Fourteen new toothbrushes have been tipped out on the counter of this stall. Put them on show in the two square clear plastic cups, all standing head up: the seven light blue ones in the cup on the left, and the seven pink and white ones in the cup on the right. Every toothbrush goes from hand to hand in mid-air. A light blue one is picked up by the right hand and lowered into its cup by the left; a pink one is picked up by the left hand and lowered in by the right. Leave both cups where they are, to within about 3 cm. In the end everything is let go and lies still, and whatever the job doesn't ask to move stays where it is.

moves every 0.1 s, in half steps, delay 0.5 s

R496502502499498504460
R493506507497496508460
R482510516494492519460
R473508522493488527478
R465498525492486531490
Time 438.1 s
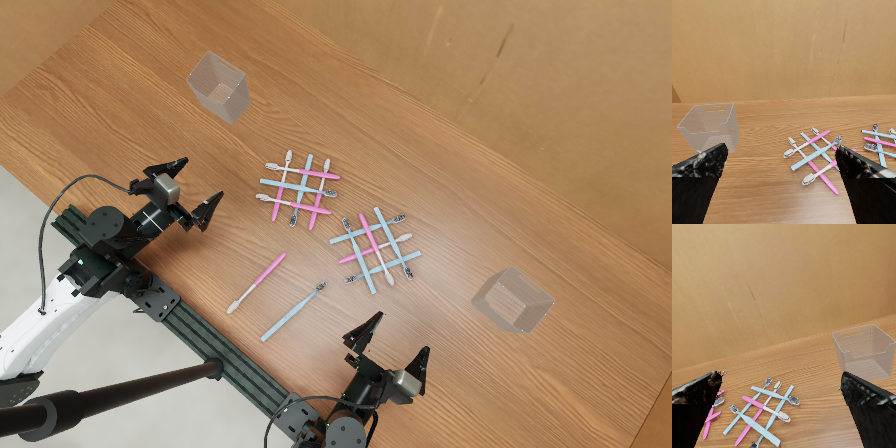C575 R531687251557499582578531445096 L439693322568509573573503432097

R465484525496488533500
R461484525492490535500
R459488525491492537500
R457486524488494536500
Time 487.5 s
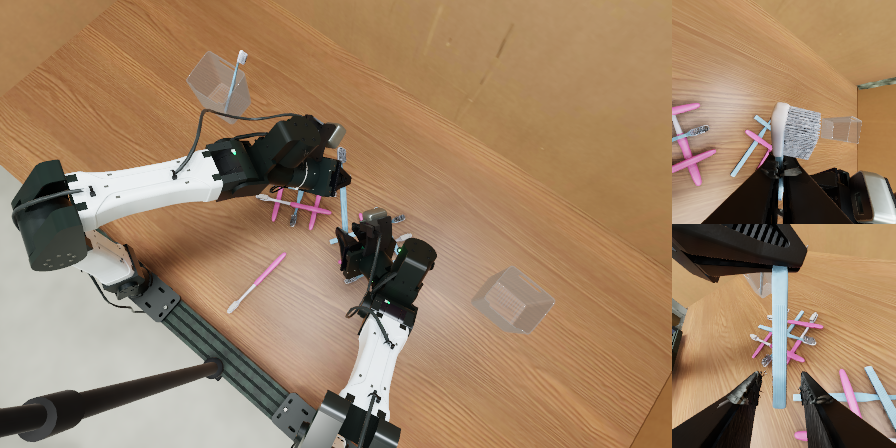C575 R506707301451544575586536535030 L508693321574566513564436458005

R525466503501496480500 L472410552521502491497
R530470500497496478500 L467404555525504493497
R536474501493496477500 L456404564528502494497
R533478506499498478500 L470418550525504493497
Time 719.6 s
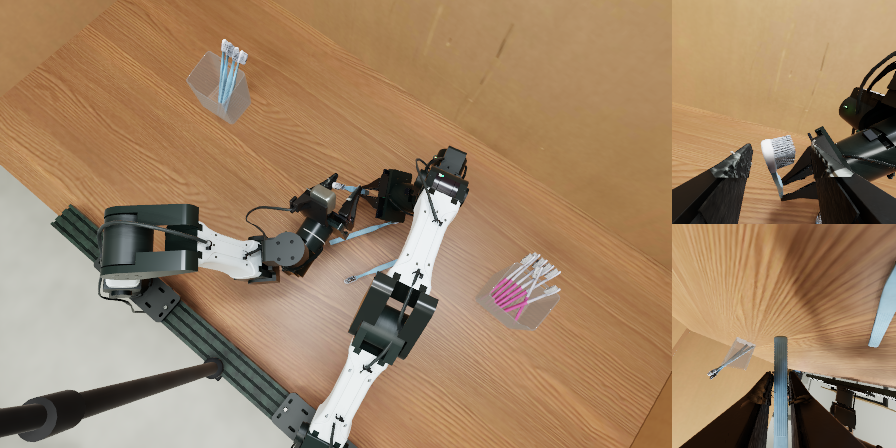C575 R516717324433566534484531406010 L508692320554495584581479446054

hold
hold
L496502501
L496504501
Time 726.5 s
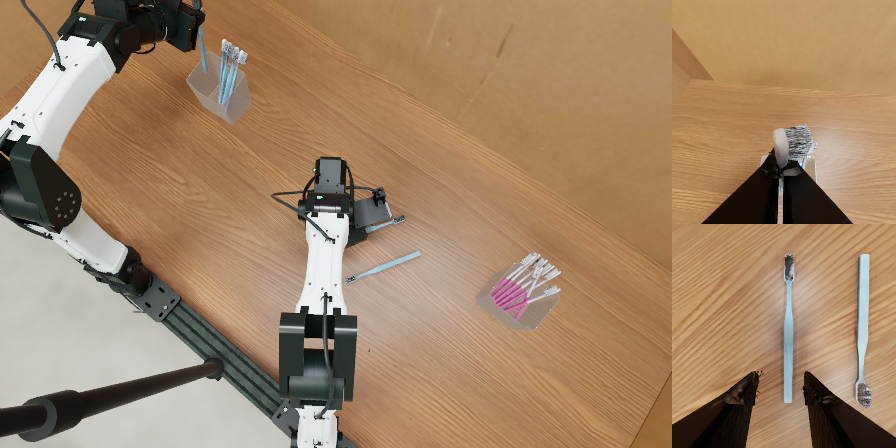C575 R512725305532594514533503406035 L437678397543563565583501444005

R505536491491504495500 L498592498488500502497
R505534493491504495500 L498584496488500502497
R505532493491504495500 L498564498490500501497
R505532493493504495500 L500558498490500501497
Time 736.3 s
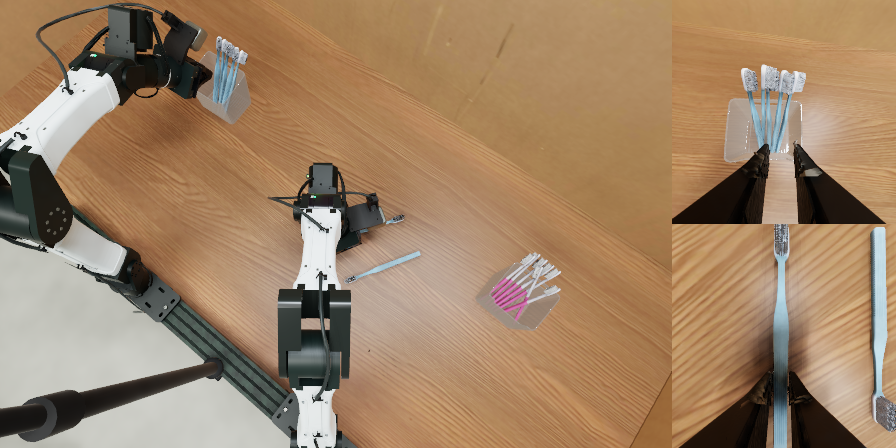C575 R511735304536593507531495405010 L435694380545574550580491441024

R498450498524472501490 L566436449495512489500
R498446498524470501490 L570444449491512489500
R496442499526470499490 L570454449489510489500
R496444499524472499490 L569462453487510492500
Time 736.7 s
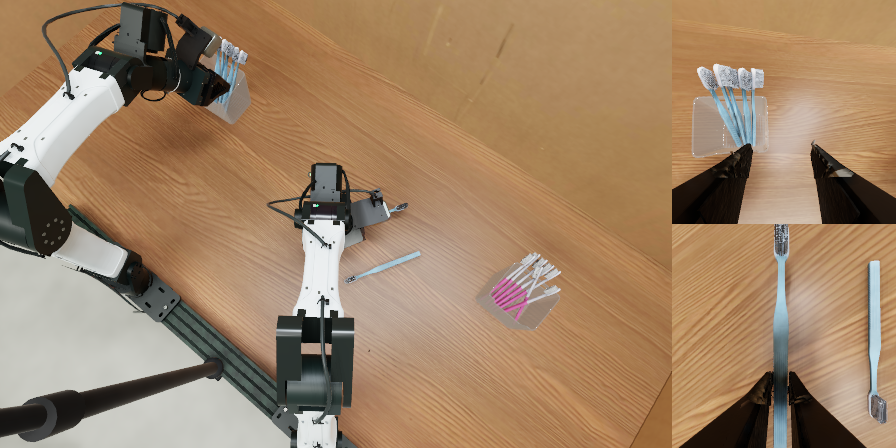C575 R512725308534591523536510407010 L444691372548578540576485437054

R494444499524470499490 L568468451485510492500
R492446501526470501490 L570470449483510492500
R492448499526470499490 L568470449483510492500
R488446500526470499490 L570466449485510490500
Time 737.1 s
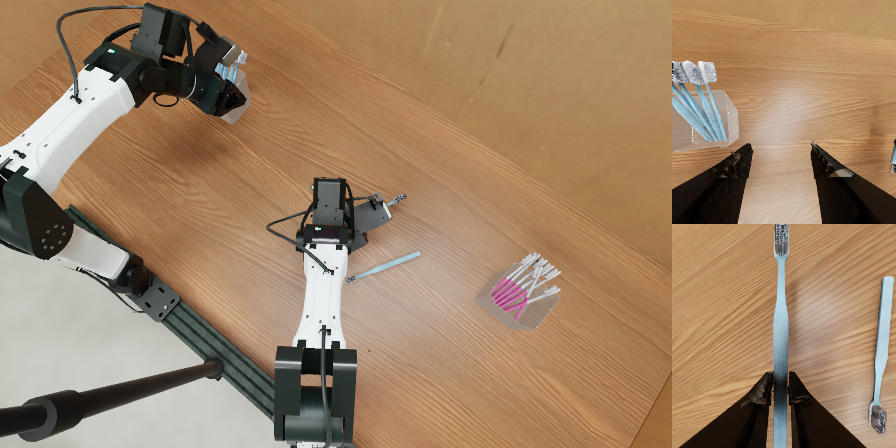C575 R512721308530587539546522414010 L454688362551581529572478434054

R486446498526468499490 L572464446485510490500
R486448498526470499490 L568464447485510490500
R484448498526468499490 L570464445483510490500
R482448498528468498490 L569464443481510490500
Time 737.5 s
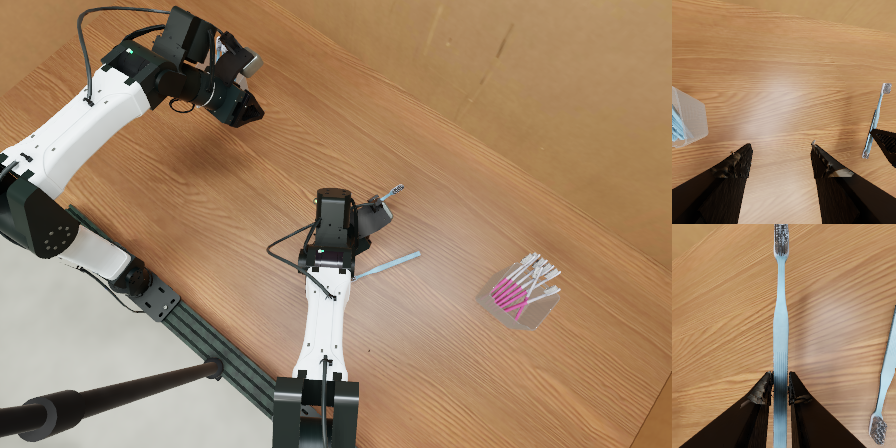C575 R511715308525581553557532424010 L463686353553583517568471432054

R482450498526468499490 L569464443483510492500
R479450497526468499490 L569466443481512490500
R478448499528468498490 L571468441481512490500
R477450497528468498490 L567470443481510490500
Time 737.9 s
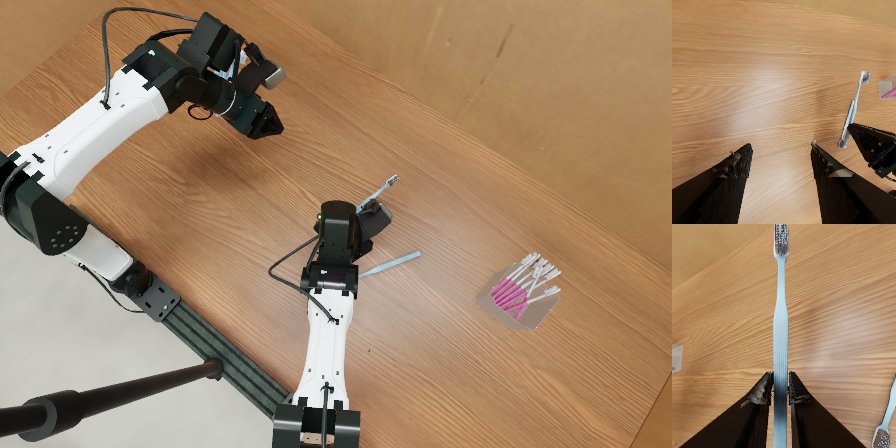C575 R509710308517572567567542438010 L474683343555584505563463431054

R475450495528468498490 L572482444481510490500
R473450495528466498490 L576494446481510490500
R473452495528468496490 L572502450481510490500
R467452494524470497490 L565518457483508492500
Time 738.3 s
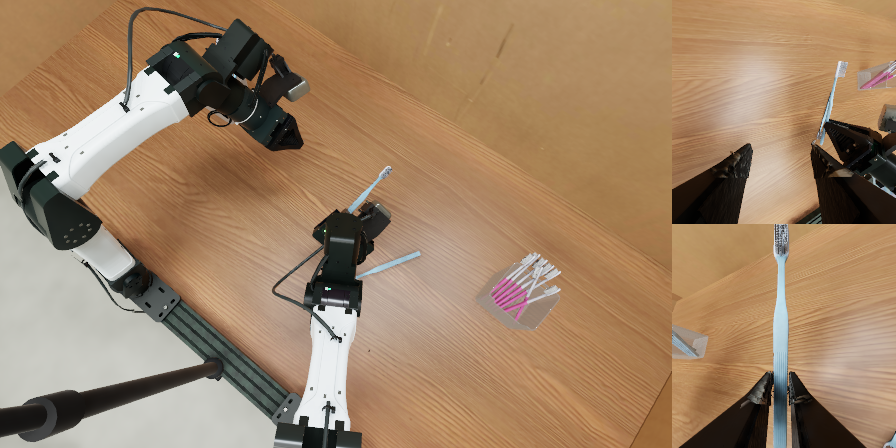C575 R507706308508563577574548453010 L485681334555583493558456432054

R461452493522470497490 L558530464487506494500
R461450495522472497490 L550536467487506496500
R468440500518482500490 L542548468490504499500
R476434503512492502490 L537556471492502501500
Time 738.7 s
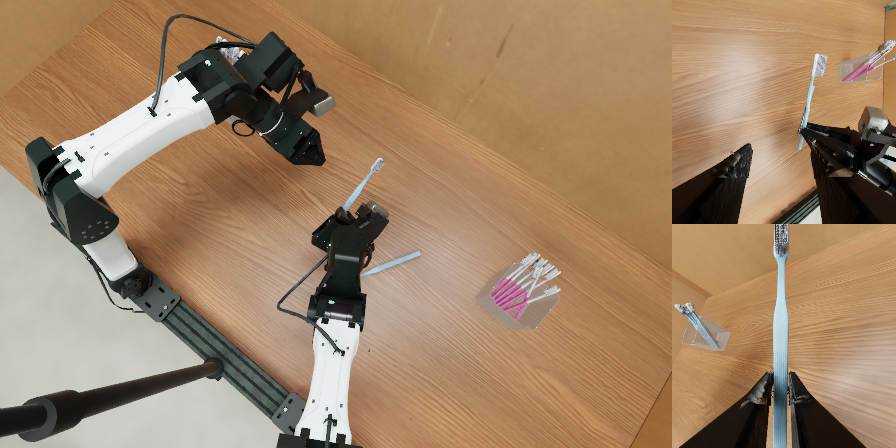C575 R504702308498552585579553469010 L495683325555582481554448434054

R484438502512496502490 L524540479
R487436508514496502490 L514528482
R493438511516496500490 L513518488
R493442511516496500490 L511514489
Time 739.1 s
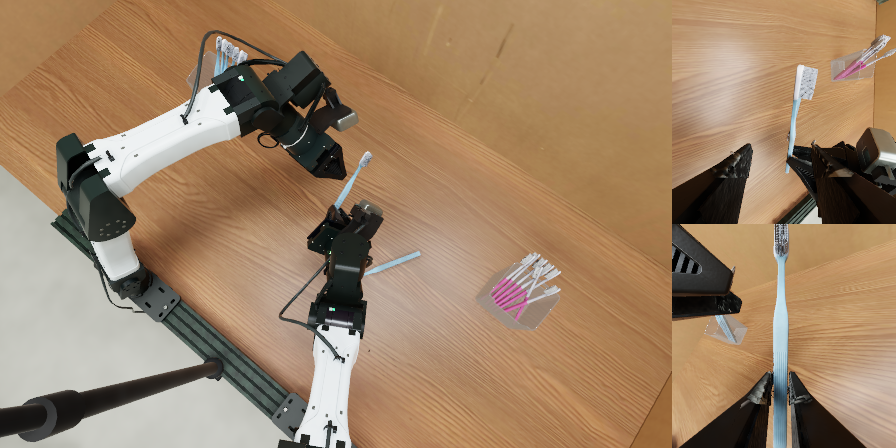C575 R501698308490546588581555480010 L504688322556579477551444434054

R493442511514496500490 L507512489
R493456509512496498490 L503508494
R493466509510494499490 L501502496500500498500
R491476507508494499490 L502500498
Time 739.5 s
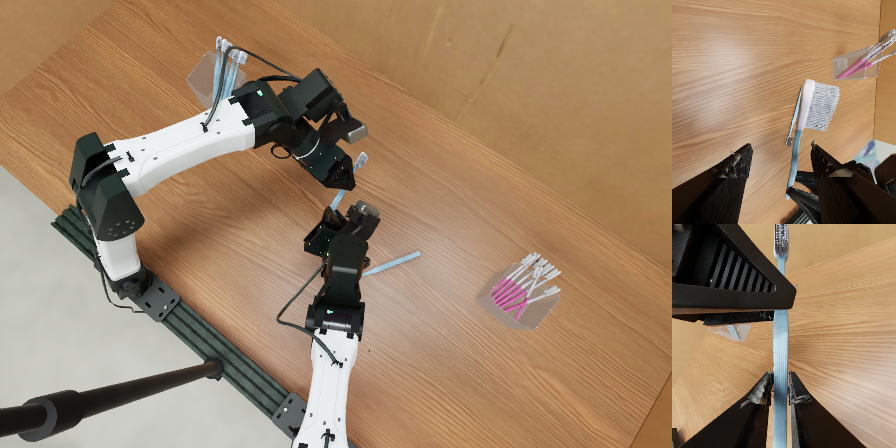C575 R499698307489548587581555480010 L507693320556579475551443435054

R493482507506494497490
R493488505506494497490 L500496498
R493492505504494498490 L500494500502502498500
R493498505504494498490 L500494500
